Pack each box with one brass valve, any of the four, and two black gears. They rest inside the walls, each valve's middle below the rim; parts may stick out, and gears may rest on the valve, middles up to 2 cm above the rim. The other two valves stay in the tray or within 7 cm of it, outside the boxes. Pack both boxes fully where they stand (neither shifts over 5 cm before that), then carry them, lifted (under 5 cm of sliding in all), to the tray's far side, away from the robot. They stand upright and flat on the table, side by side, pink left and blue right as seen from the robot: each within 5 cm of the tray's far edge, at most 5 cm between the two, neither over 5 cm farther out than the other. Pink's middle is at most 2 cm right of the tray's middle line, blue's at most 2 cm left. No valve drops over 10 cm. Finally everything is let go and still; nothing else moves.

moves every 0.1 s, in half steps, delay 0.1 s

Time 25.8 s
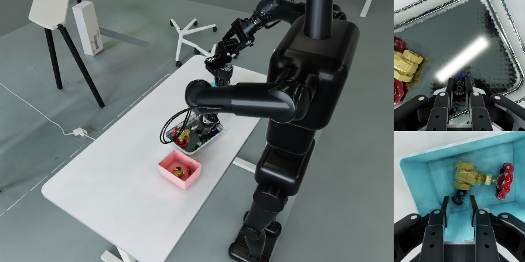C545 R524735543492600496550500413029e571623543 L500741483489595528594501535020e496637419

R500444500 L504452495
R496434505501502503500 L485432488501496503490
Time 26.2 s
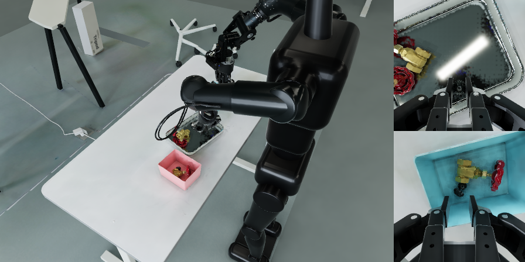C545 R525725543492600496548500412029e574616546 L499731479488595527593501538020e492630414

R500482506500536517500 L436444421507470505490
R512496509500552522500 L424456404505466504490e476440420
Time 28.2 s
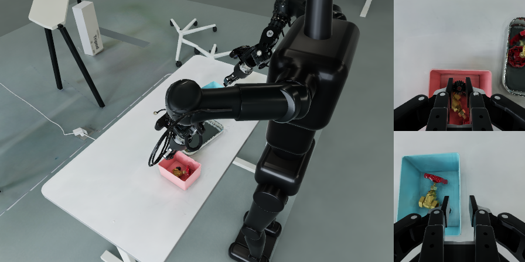C545 R530721551458582539425492435029e589622552 L467722437467591524560500580020e487613383

hold
hold
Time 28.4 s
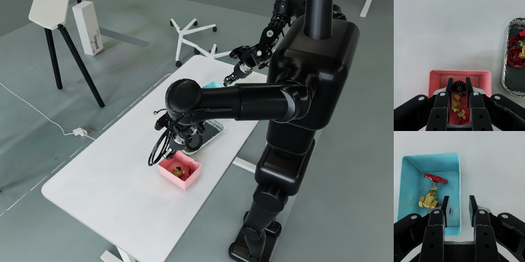C545 R530721551458582539425493434029e589622552 L467722437467591524560500580020e487613384

L500524500
L500546500
L506556496
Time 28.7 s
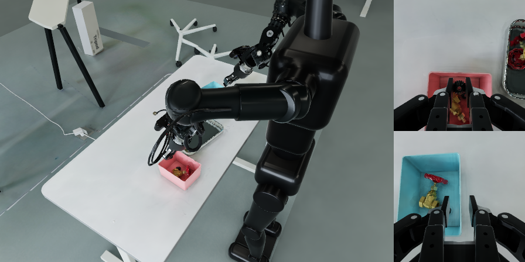C545 R530721551458582539425493434029e589622552 L466726437467591525560500580020e487616385

L506550496
L503538497
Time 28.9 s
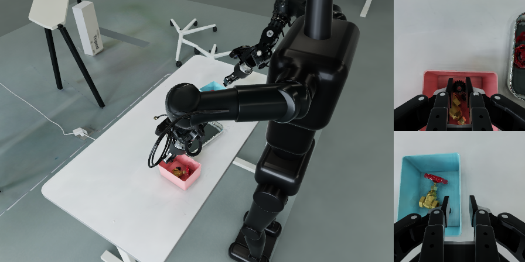C545 R530721551458582539425493434029e589622552 L466729437467591525560500580020e487618386

L503530497e499516519
L503518499500500500514e500506517
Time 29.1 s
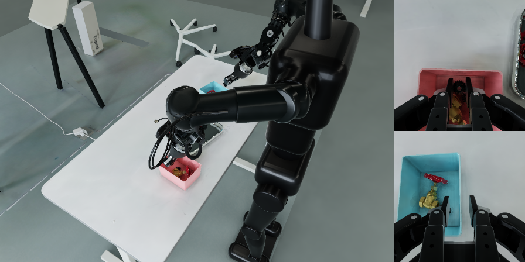C545 R530721551458582539425493434029e589622552 L466733437467591524560500580020e487621388

L503508499500500500508
L500502500500500500506
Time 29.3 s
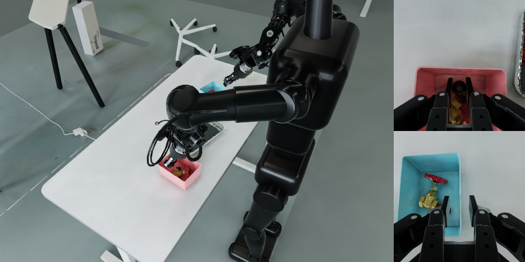C545 R530721551458582539425493434029e589622552 L467734437467591524560500580025e486621389

hold
L503478499
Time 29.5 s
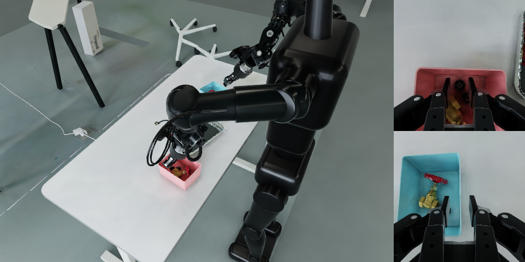C545 R530721551458582539425493434029e589622552 L466735437467591524560500580028e486621389

L503452499
L501428487505502504500
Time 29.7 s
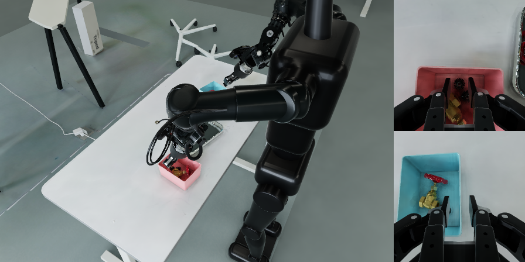C545 R530721551458582539425493434029e589622552 L467730437468591524560500580028e487618387

L505418476508502507500
L514434443518500515500e518450427
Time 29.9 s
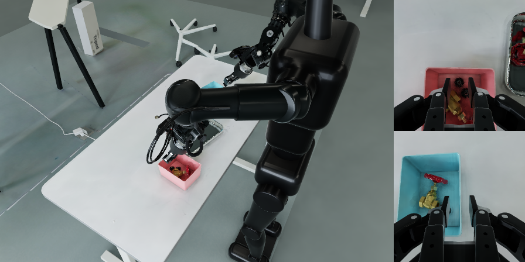C545 R530721551458582539425493434029e589622552 L468724436466590526561499579028e487614384

L522450423528502522500e526474407
L533492405527502519500
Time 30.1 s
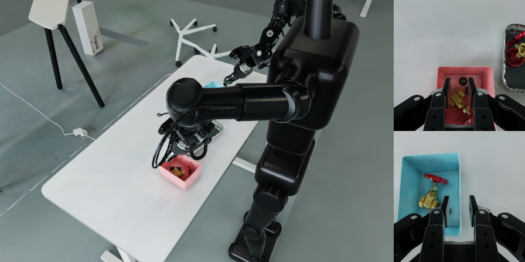C545 R530721551458582539425493434029e589622552 L469716428458583537563497578028e490610375

L531520409526500516500
L531534426516498508500
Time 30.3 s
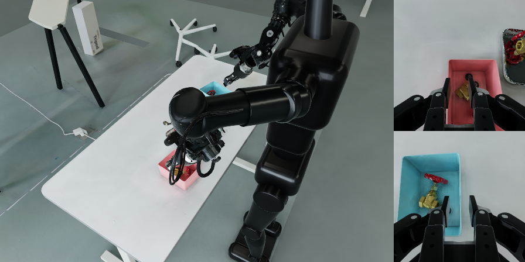C545 R530721551458582539425493434029e589622552 L471717421453575547564493576028e491612368

L522530444509498505500e522544449
L509516476e517526462
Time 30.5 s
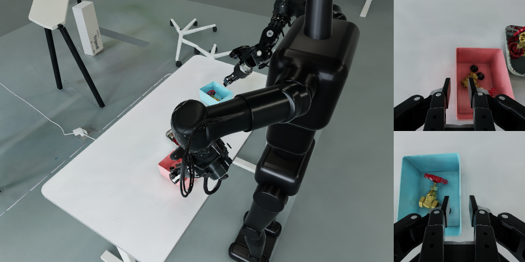C545 R530721551458582539425493434029e589622552 L473719417451572549564492576028e493616364

L501510481
L501502496
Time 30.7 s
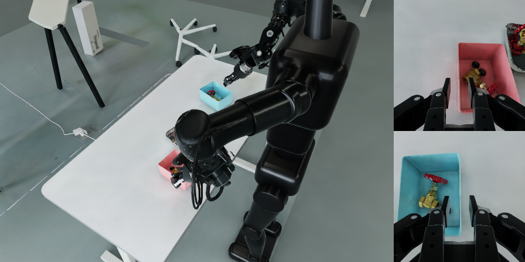C545 R530721551458582539425493434029e589622552 L474720414450571549564491576028e494618361

hold
hold
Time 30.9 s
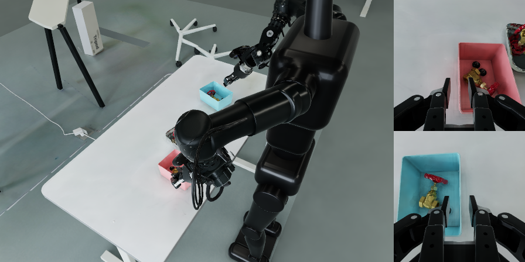C545 R530721551458582539425493434029e589623552 L474720414450572549564492577028e494618361

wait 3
R497518503 L496518505
R491536507 L489536511
R492546510 L489542513
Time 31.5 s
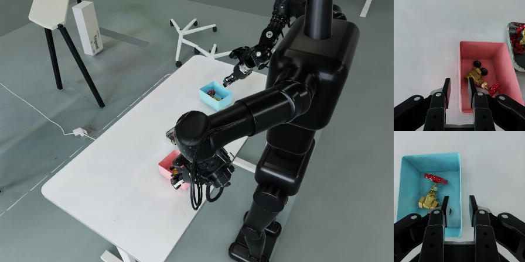C545 R529724552457581540425492434029e588625552 L473724415450572549563492577028e493621362

R490546509 L490542513e506544496
R493540508e475516488 L491536512e512542485
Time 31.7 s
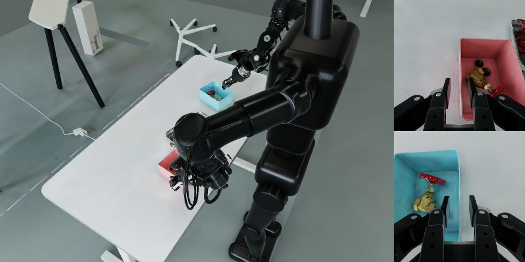C545 R528728553457581540425493434029e586627551 L472728417451571549564492576028e494625363

R493532506e475510488 L492532503
R492516505502498501472 L497520503500500500472
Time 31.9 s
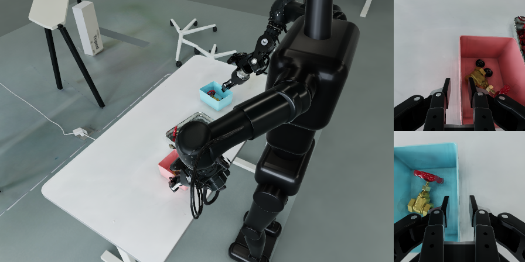C545 R528731553458582539425492435029e585629550 L471730417450572549564492577028e494628362

R495506502500498500472 L499510504500500500472
R502504501500500500483 L499502502500500500484e511508483
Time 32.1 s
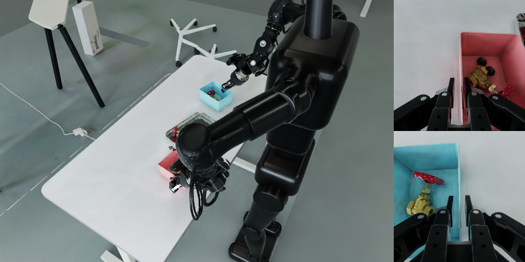C545 R527732554457582539425492434010e584629549 L471732417450572549564492577010e494629362

Le511506483
L500502496
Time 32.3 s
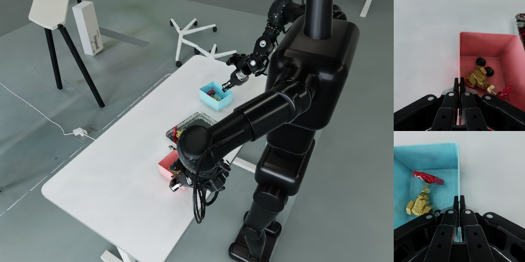C545 R527733554457581539425492434003e584629549 L471732418451572549564492576003e495630361

hold
hold
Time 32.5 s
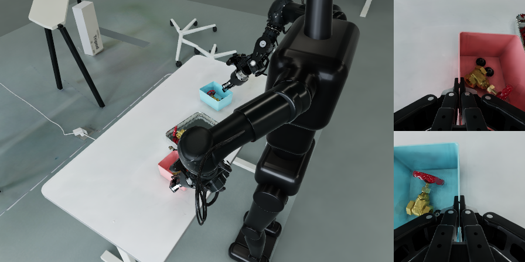C545 R527733554457581539425492434003e584629549 L471732417450571549564492577003e495630361

hold
hold
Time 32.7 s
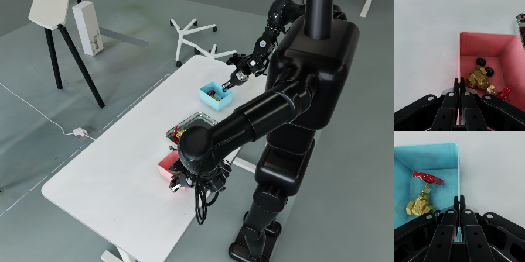C545 R527733554457581539425492434003e584629549 L471732417450571549564492577003e495629360

R500482500 L497474501
R497462501 L497448503
R480456503500498500498 L473440526
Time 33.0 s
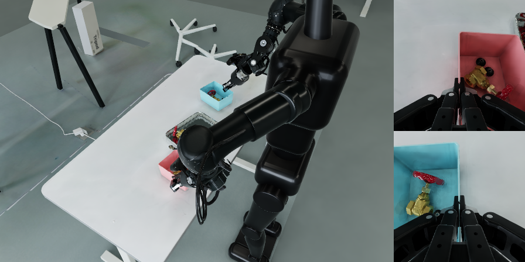C545 R528731553458582539425493434003e584628550 L471730417451573548564492577003e495627360

R466464504499496502498 L454448546e504478489
R447474503501494503498 L430454574e495492509
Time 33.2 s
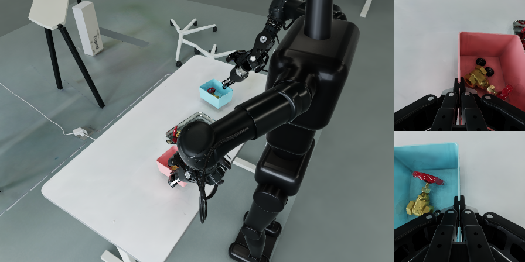C545 R526727553458582538426493434003e584625550 L469725419451573548563492577003e496624359

R435480507501492503498e459478484 L416460588
R415488503501488503498e447484475 L411462601503500503497
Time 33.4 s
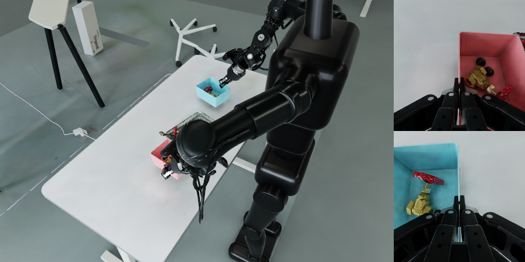C545 R522726554458583537427493432003e581624549 L462722426451573547563492577003e495623360

R402490505503486503498 L415462607
R397494494501486503498 L427470615
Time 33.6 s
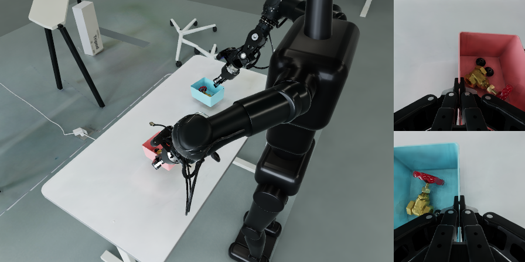C545 R511725554456582535431493428003e575623546 L452718438451573547562492578003e491623368

R398494486500486504498 L436476621
R397494477500486504498 L454486628503500503497
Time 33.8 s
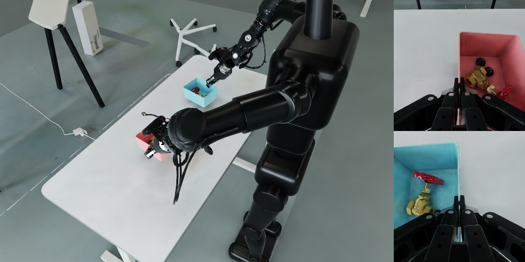C545 R504726553454582534433493426003e572624544 L446717446450573547562492578003e489624374

R401498472499488502498e444514450 L464492630
R405498463499488502498e445516444 L483504633
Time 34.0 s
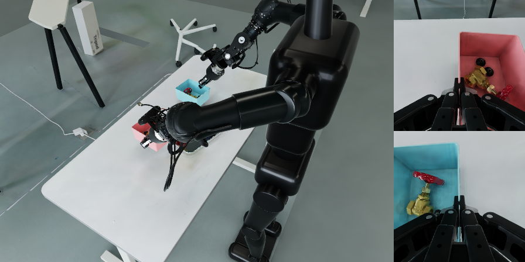C545 R495726551453582531437493423003e567626540 L442717458449572547562493578003e488627383

R408494462503486503498 L489508633
R422496463501488503498 L497512623
